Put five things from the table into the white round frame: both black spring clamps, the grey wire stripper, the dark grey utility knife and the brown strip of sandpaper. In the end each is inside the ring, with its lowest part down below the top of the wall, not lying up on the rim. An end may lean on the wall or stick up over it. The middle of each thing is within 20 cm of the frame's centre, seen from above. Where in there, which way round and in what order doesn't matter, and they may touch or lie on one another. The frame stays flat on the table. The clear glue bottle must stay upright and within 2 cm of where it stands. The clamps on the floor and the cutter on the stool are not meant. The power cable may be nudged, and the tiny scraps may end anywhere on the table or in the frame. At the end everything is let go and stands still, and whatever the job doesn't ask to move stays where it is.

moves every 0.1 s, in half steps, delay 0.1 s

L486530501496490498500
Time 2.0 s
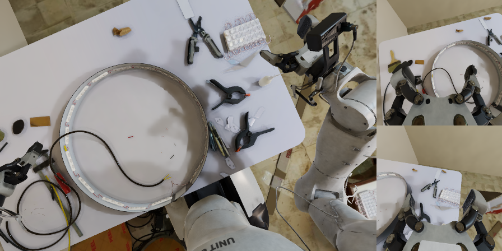C591 R555615308440528575578501562121e598640195 L399608241489555582599499514120e422618128

L470560504492482493500
L452594508484466484460e495494502
L435608510478452481460e483490518
L425606516475444479469
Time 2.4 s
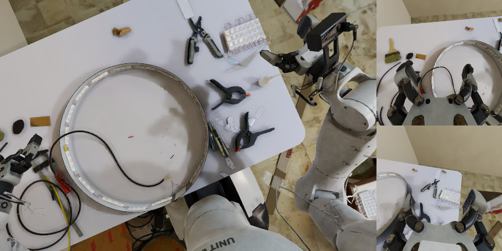C591 R555615308440528575578501562120e598640195 L388623242474564572592494539089e421617131

L423598520474440477488
L422590526474440477500e470480593
L423588529474438477500e470470606
L423592529472438480500
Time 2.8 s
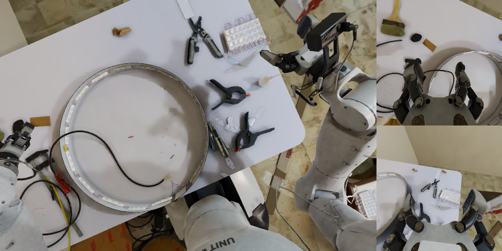C591 R555615308440528575578501562120e598640195 L371643246460581542564492577078e418615147

L430600533473440479500
L444610531477448479500
L451612528482456483500
L471600521488474489500
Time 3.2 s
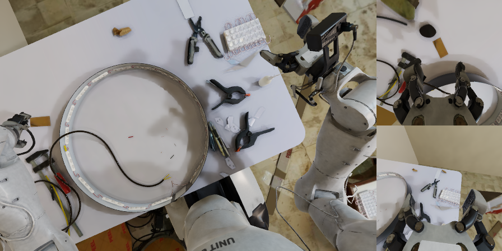C591 R555615308440528575578501562120e598640195 L357665251460591513530499595078e419609170

L486582513495490493500
L494544506
L502516501
L503498504
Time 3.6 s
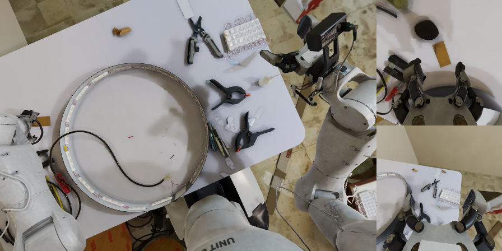C591 R555615308440528575578501562120e598640195 L355675252462592509526501597078e423605182

hold
hold
hold
hold
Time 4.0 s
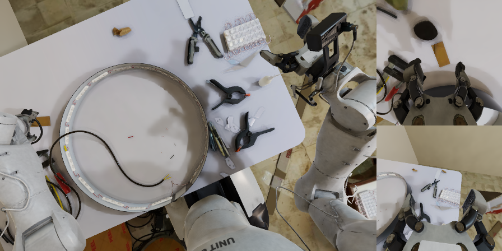C591 R555615308440528575578501562120e598640195 L356675253462592509526501597078e423605182

L498526499
L496548500501500503500
L500552500
L504544502
L501530503
